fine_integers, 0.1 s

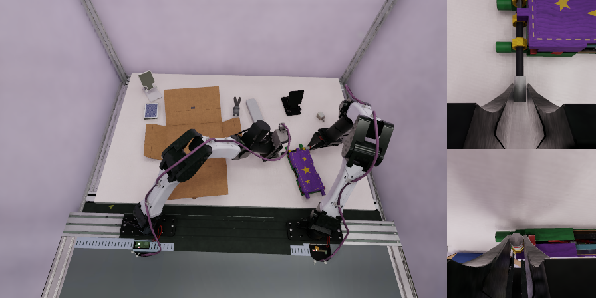R 346 -343 28, -8 33 -94, -96 -29 -2, 15. L 307 -189 34, 19 -85 -49, -97 -23 1, 15. Camera -187 29 930, 49 1 -87, 3 -100 0
34632,-34303,2833,-23270,17302,3884,1451,30737,-18856,3408,17866,-14087,10256,1468

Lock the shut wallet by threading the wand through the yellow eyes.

34724,-34156,2235,-23340,17232,4063,0,30828,-18744,2864,17862,-14134,10265,0
